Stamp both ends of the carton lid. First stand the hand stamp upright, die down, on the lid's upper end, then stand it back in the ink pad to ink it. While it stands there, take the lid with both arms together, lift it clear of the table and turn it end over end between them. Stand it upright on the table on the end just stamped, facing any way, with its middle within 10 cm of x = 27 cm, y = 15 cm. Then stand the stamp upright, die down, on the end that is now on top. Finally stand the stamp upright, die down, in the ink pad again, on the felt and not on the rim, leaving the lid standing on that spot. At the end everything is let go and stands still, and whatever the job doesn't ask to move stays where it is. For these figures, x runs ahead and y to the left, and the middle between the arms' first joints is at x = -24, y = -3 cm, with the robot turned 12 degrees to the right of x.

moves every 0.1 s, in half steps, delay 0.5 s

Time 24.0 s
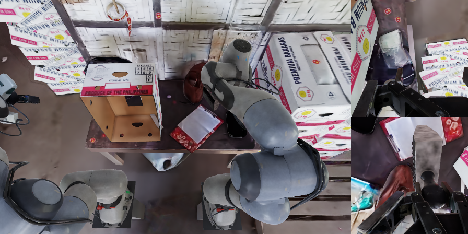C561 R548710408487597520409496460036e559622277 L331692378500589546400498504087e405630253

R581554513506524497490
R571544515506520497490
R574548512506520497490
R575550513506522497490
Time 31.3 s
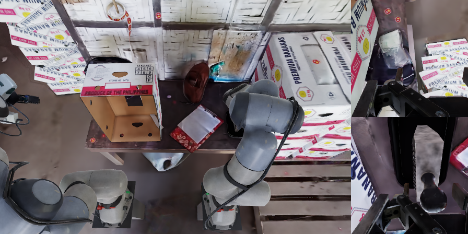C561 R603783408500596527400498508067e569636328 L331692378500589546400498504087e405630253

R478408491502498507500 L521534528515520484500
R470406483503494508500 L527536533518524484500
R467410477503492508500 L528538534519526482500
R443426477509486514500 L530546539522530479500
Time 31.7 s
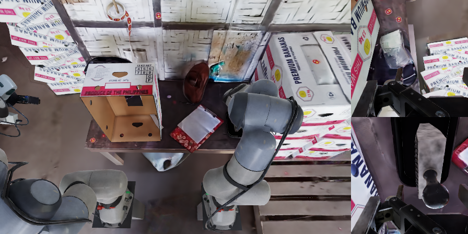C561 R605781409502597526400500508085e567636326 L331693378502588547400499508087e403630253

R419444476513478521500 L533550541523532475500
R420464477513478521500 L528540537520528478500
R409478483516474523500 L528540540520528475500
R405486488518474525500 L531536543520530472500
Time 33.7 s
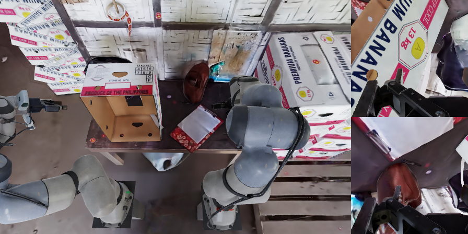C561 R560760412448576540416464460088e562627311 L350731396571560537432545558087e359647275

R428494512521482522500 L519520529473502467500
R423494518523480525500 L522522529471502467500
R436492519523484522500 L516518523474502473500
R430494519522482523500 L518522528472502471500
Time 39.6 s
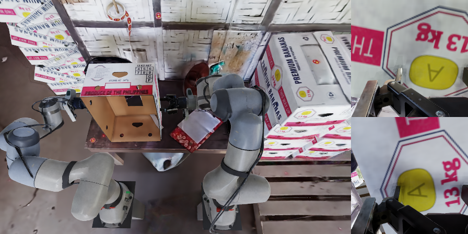C561 R471755412400499493507474404088e558657350 L388756415600498498501597475087e341696317

R391464458499490513500 L605482478503520491500
R392450457499490513500 L605468478503520491500
R392438457499490513500 L604454479503520491500
R392416454492488512500 L603432478495522490500
R395398451486488509500 L602412475488522492500
R396408450485488508500 L605424475488522492500
R396384438473488505500 L602402470477520492500
R397404434476488505500 L604424474480518492500
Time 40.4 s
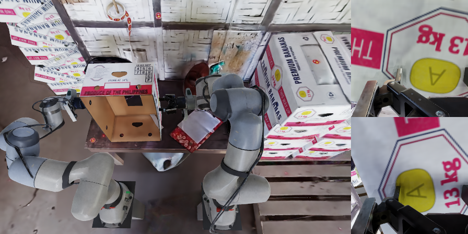C561 R470754412400498493507475404089e558657350 L388755415600498498502597475088e341695317

R400422431480488506500 L604444477484516491500
R398404427473488505500 L601426474477516492500
R400418431478488506500 L603440478480516492500
R397388426466488504500 L595410474467516494500
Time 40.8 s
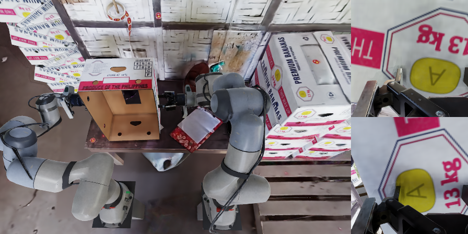C561 R469746414400498493508470405089e558653347 L387746415600498495500596471088e341691315

R398404427473488505500 L597426478476514494500
R401420427480488506500 L598444482481514494500
R398404421472488504500 L594428478474514495500
R400420426476490505500 L596446483477514495500
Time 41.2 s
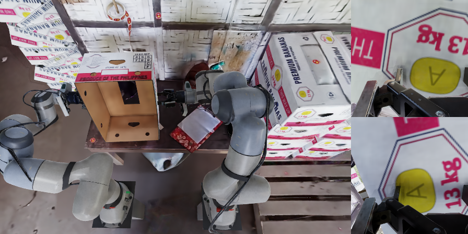C561 R468740413400498492508462408089e557649343 L387738413600498495500593463088e342686313

R395390422463490504500 L590418477466514496500
R400404426472490504500 L591434481474514495500
R403422428479490505500 L597452484483514495500
R403404426472490504500 L593434480474514495500
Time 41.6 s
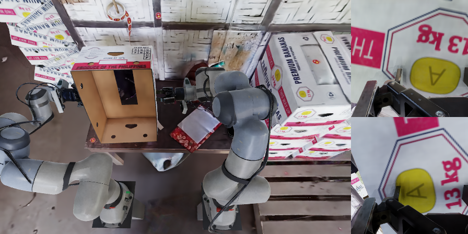C561 R467731411400498492508452413089e557644339 L386729411600498495499588453088e342680311

R404418430476490505500 L594450484477514495500
R400390428463490504500 L588420479467512497500
R403404431473490505500 L591436481474512495500
R401382427463492504500 L587412477465512497500
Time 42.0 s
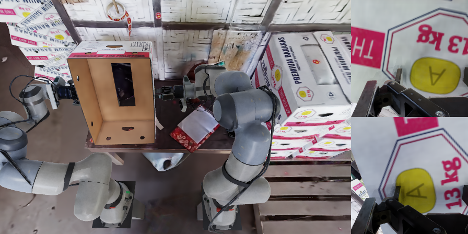C561 R465723409400498491508441419089e556640333 L384720410600498494498582442088e343675309

R406404431472492504500 L591434481474514495500
R409424437456492503500 L596454485459514497500
R413446444442492503500 L599478491445514498500
R415462451418494500500 L602490494421516497500
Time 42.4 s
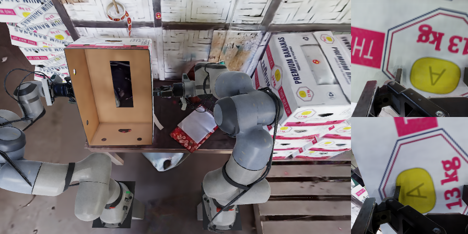C561 R464714407401499490508431428089e555635327 L382711408600498495498573432088e345670307

R415468456402494499500 L602496494407516498500
R415470459394494497500 L602494497395516498500
R415474462391494494500 L602490497394516499500
R415478462389494492500 L602486497392518501500
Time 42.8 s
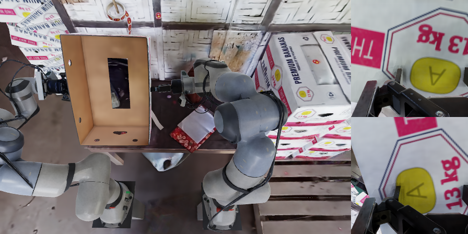C561 R463707404401500489507421439089e554632321 L381704407600499495497563422088e347665305

R412482462391494491500 L600484495391518502500
R412486462389494490500 L600480495391518502500
R412492459389492487500 L599478497391518502500
R411494455391490485500 L599476497391518502500
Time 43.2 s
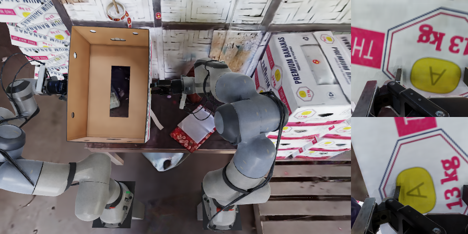C561 R463705403401497488505402481089e554631321 L381705407600498496497521402088e348663306

R411498452391490485500 L599476497391518502500
R408498449391490485500 L599476499391518502500
R406498448391488485500 L598478501391518502500
R406498445400488486500 L598478501401518501500
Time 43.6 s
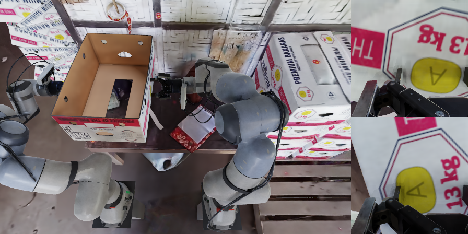C561 R463703404401494491502409542089e555631321 L382706407600498497496460409088e351661308

R405496441408486488500 L599476502409516500500
R401522433426488491500 L592504498429516497500
R398546424442488495500 L586534493442514495500
R395564419453488497500 L579556489454512493500
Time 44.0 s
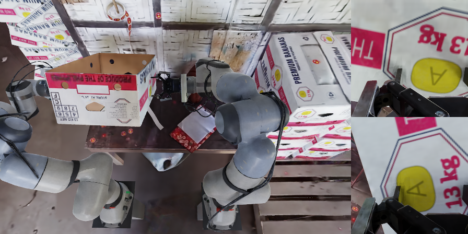C561 R464702405400494492497440580089e555631321 L382706406600498497496421439088e353658310

R394576417456488500500 L574572485457512493500
R393580422456488503500 L570582483460512493500
R394578426458488504500 L569582485463514493500
R394576429461488504500 L567586486467514491500
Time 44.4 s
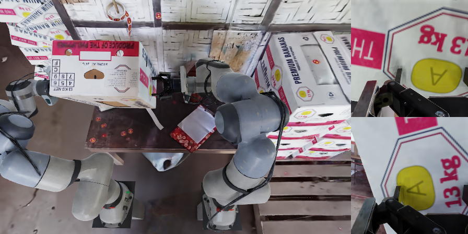C561 R464705406400497495495479598089e555631321 L382707406600499496498402478088e354657312

R393576430463490504500 L567588486470514491500
R394570431468490503500 L566586488473514491500
R394570434472490504500 L568588489477514489500
R394570434476490505500 L568588492481514488500
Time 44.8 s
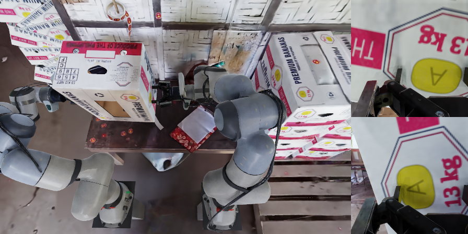C561 R463717402400498495495499600089e555634325 L380718402600499498499400500088e354659313

R397548440483490506500 L569566499488514489500
R398542446489490506500 L569560505494514489500
R399538450493490507500 L570556508498514487500
R399536453496490507500 L571554509500514489500
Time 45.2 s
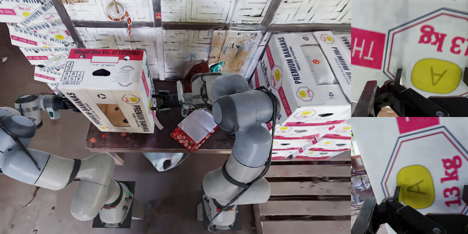C561 R461731399400498495495515599089e555639333 L379732399600499499499401515088e350664314

R399536453499490507500 L573552510500512489500
R409534459499490507500 L566548512501510490500
R417534466499492504500 L558544511503510491500
R431534474499494501500 L546542510504508496500
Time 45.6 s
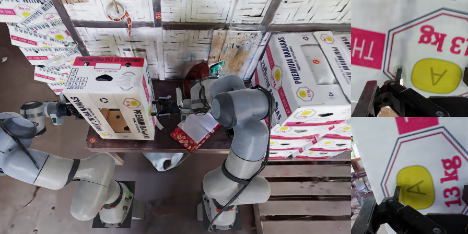C561 R461742396400498496496522597089e556644339 L378743397600498499498402522088e348670315

R444536481499496499500 L536540509506506497500
R446524479 L536528506506506497500
R460516484499498499500 L523520505507504498500
R470510488500500497500 L514514502506504500500
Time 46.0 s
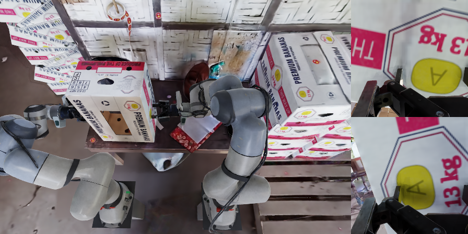C561 R460749396400497497496523597089e556649344 L378751397600497500498403524088e346675316

R480506492 L506512503507504501500
R486508495 L499512501507504501500e493518499
R491510497498502496500 L493512502507502501500e491518497
R497512500 L490514499506502503500
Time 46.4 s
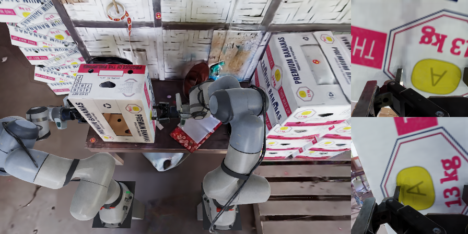C561 R460754397400497498497524597089e556653347 L377755397600498501498403525088e345678316

R501512501500504494500 L486516498506502503500
R507514504500504494500 L480518495
R512516505500504494500 L476518494504500504500
R512516505500504494500 L477518492
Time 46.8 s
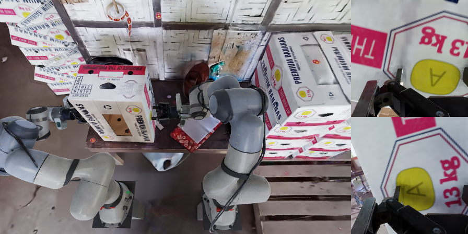C561 R460755397400497498497524597088e556653347 L377755398600498502498403524088e345679316

R510514504500504494500 L481518491
R506512503500504494500 L487518491
R503510500 L490518490
R503510500 L491518492
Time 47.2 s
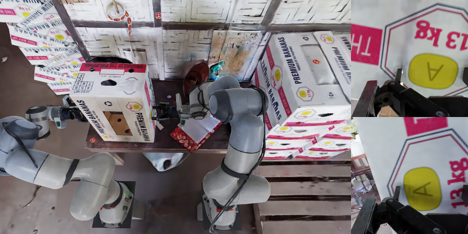C561 R460755397400498498498524597088e556653347 L376755399600499502498403524088e345679316

R503510500 L493516493
R501510499 L494512495
R500506500 L497506497
hold
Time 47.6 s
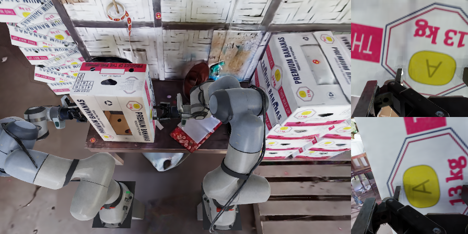C561 R461756398400498499498524597088e556653347 L375755399600499503498403523088e344679316

hold
R500496503
R501494501
R503494500
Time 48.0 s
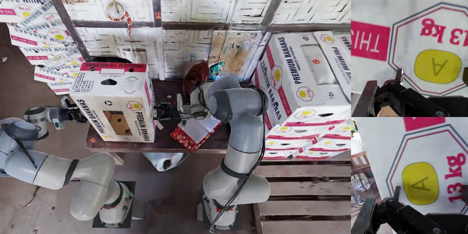C561 R462757398400500499499524597088e555653347 L374757398600500502500403523088e344681316

R501494499
R501496499
hold
hold
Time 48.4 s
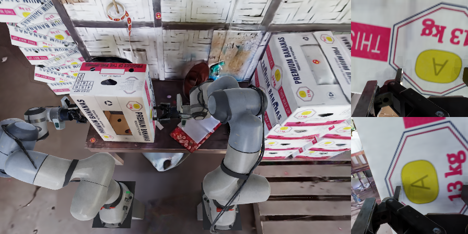C561 R461758398400500500500524597088e555653347 L374758398600500502499402522088e344682316

hold
hold
hold
R530504500510492493500 L481498496
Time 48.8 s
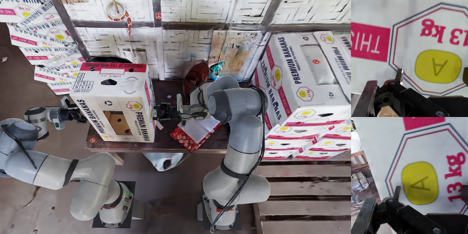C561 R461757398400500500500524597088e555652346 L374757398600500502499402522088e344682316

R559504501519484485500 L462498497
R558504499518482484500 L462500497
R574500500522478479500 L450502500
R581500499526474478500 L446506502
R569502496523474481500 L455508504
R578504499525474479500 L449510507
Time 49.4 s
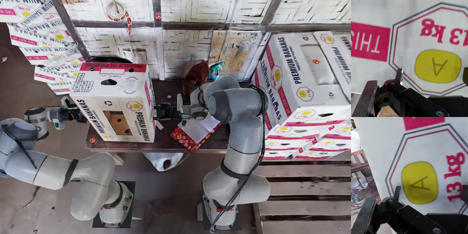C561 R463757398400502500500522597088e555652346 L373757398600500501499402522088e344682316

R585510497526472478500 L448512509
R573512497522474479500 L455512510496498496500
R582512500523474478500 L469512512496498496500
R589512498526472475500 L483512512494500497500
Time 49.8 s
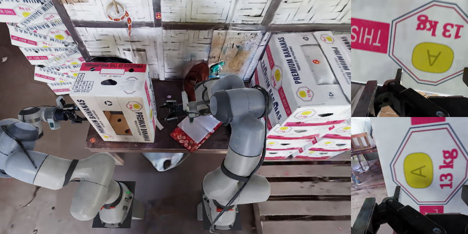C561 R473757399401512493495512599088e556648343 L367756397600502501501402520088e343683315

R576512497522474479500 L493510510494500497500
R585510500523474478500 L498508511494500497500
R593512500526472475500 L498506511494500497500
R581514499522474479500 L498506511494500497500
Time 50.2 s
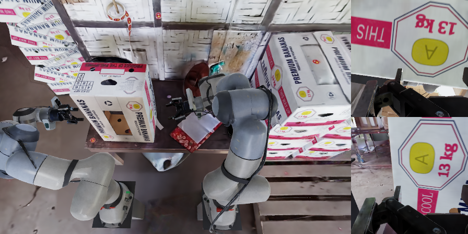C561 R485758399404524485485500599088e558645339 L360756396600501502501402519088e342686315

R588512500523474478500 L498506511
R595514498526472475500 L499504510
R583514499520474478500 L500502506
R591512500522474477500
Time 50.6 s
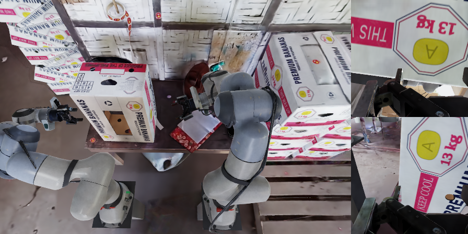C561 R495758399409536479474490596088e559642337 L359757396600501502500402520088e342688316

R598514501525472474500
R585516500522474477500 L499496499
R593514500523474475500 L499496499
R599514499525472474500 L500496500
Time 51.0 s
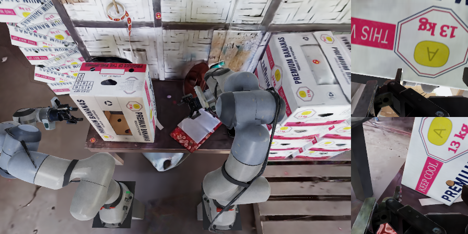C561 R505759399415547477465482592088e559640334 L359758397600500502500402522088e342690317

R588514497519476477500 L500496500
R595512495520474475500 L500496500
R602514494523472472500 L500496500
R589516493520474475500 L500496500
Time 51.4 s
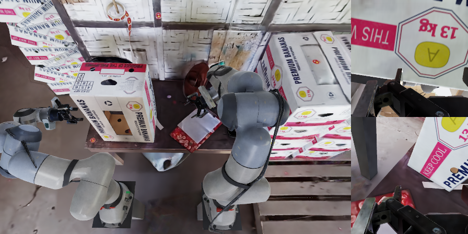C561 R516760400423558475454475585088e560638331 L359758398600500502499402522088e342691317

R594514490520474475500 L500496500
R601514488523472472500 L500496500
R590514488519476477500 L500496500
R596512488522476474500 L500496500
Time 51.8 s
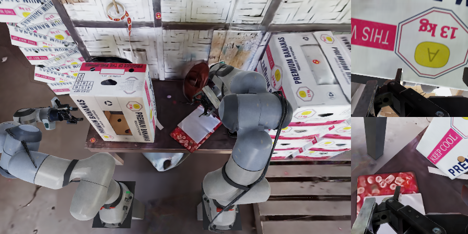C561 R528760402433570476442470576088e560635328 L359758398600500502499402522088e342691317

R603512489523472472500 L500496500
R590512488519476474500 L500496500
R594510487519474474500 L501496499
R601510488522472471500 L503496500
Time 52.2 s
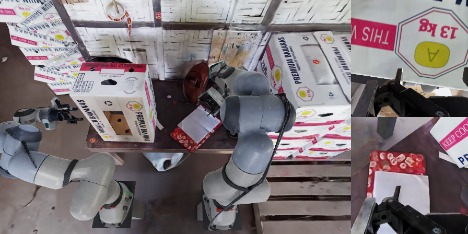C561 R538761402442579479433468567088e561634325 L359758398600500502499402522088e342691317

R590510488518476475500 L503496500
R596510488520476475500 L503496500
R603510489523472472500 L503496500
R592510490518476475500
